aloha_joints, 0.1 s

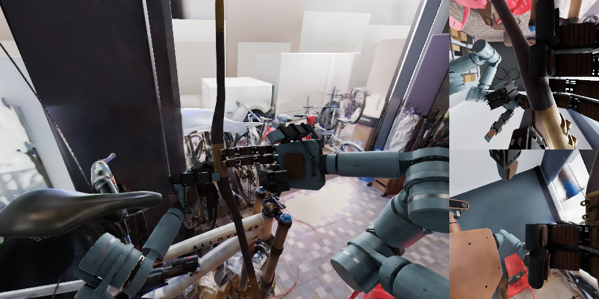R joints 158 -89 65 126 33 -109 -51, 374 -169 1511, -39 87 30, -55 -48 69, 143, tips -78 -43 124, -125 -203 92, -99 -215 89, -14 -81 61, 5 -92 53. L joints -125 -107 -51 80 27 -28 50, 474 -120 1406, -42 -87 25, 82 -48 -29, 32, tips -72 81 102, -78 128 113, -50 129 109, -12 82 60, 8 92 53. Torso joints 371. Base. Head -15 25. Camera 43 -13 1697, 87 -23 -44, -26 -96 -1
[-2.176, -1.871, -0.897, 1.401, 0.470, -0.487, 0.868, 0.22, -0.072, 0.081, 0.102, -0.078, 0.128, 0.113, -0.050, 0.129, 0.109, -0.012, 0.082, 0.060, 0.008, 0.092, 0.053, 2.760, -1.562, 1.138, 2.205, 0.581, -1.899, -0.882, 0.98, -0.078, -0.043, 0.124, -0.125, -0.203, 0.092, -0.099, -0.215, 0.089, -0.014, -0.081, 0.061, 0.005, -0.092, 0.053, 0.371, 0.000, 0.000, 0.000, -0.262, 0.439]

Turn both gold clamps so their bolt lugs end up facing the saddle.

[-2.176, -1.871, -0.897, 1.401, 0.470, -0.487, 0.868, 0.00, -0.073, 0.081, 0.102, -0.078, 0.128, 0.113, -0.050, 0.128, 0.109, -0.012, 0.082, 0.060, 0.008, 0.092, 0.053, 2.762, -1.566, 1.129, 2.210, 0.574, -1.903, -0.875, 1.00, -0.078, -0.044, 0.123, -0.125, -0.203, 0.092, -0.099, -0.214, 0.089, -0.014, -0.082, 0.062, 0.005, -0.092, 0.053, 0.371, 0.000, 0.000, 0.000, -0.262, 0.440]
